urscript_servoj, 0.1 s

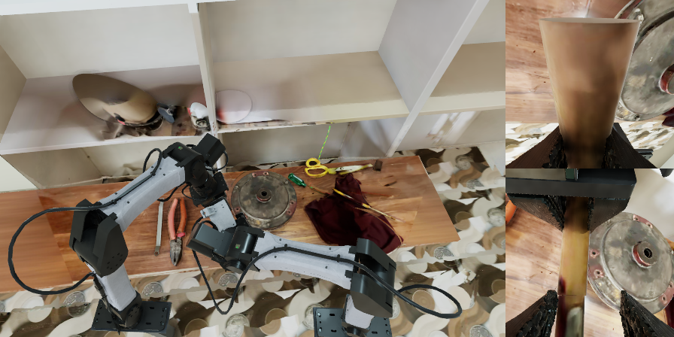R joints 74 98 79 -47 42 31, 218 31 172, 73 9 -67, 40 -86 32, 52. L joints -33 103 91 -67 15 -58, 293 72 143, 1 -31 -95, 40 -87 28, 24. Camera -128 -43 963, 55 2 -83, 4 -100 -1
servoj([1.2895, 1.7087, 1.3754, -0.8125, 0.7417, 0.5401]) # right
rq_move(114) # right
servoj([-0.5675, 1.8002, 1.5839, -1.1697, 0.2573, -1.0185]) # left
rq_move(190) # left

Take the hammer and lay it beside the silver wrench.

servoj([1.2228, 1.4841, 1.2159, -0.7977, 0.6531, 0.3811]) # right
rq_move(112) # right
servoj([-0.5244, 1.7579, 1.5152, -1.1880, 0.2665, -0.9376]) # left
rq_move(255) # left
